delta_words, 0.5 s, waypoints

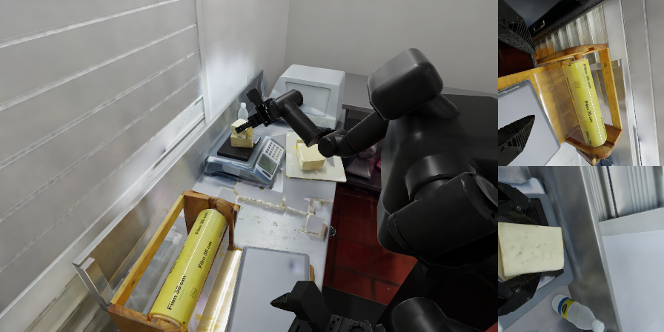R -34 690 1209, -59 64 49, 65 1 76, 67. L 19 629 267, -68 59 44, 56 2 83, 95. Camera 888, 1 61 79, 100 -1 0

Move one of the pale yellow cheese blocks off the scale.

R left 14 up 42 near 51 ccw 4 close 15
